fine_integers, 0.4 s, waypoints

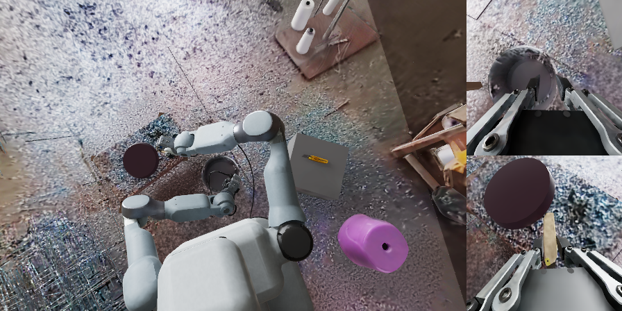R 522 144 280, 27 45 -85, 84 -54 -1, 26. L 273 -138 155, 37 -29 -88, -76 -64 -11, 31. Camera 158 -92 1418, 19 -7 -98, -35 -94 0
52160,14360,28023,-24389,-13357,-6882,2584,27316,-13829,15527,26531,-12832,7208,3128

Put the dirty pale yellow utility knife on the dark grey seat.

51566,13991,30703,-24368,-13521,-6944,0,27315,-13802,15512,26493,-12744,7241,3202
